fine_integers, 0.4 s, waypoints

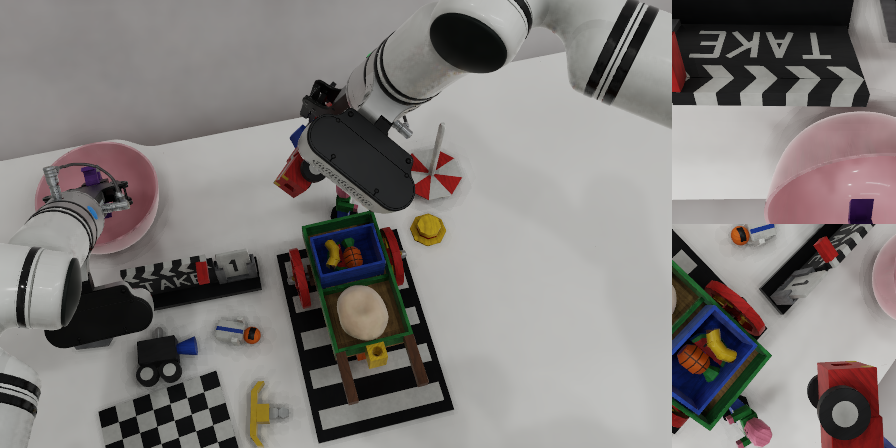R 524 -30 203, 40 22 -89, 61 66 44, 30. L 571 236 115, 69 0 -72, 1 100 1, 14. Camera 111 68 804, 45 -11 -89, -25 -97 0
52432,-2963,20311,10601,25830,5305,2988,57121,23606,11471,202,23802,33,1398

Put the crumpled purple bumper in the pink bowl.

52442,-2967,20320,10605,25829,5296,0,57876,24620,11348,-333,23935,104,0
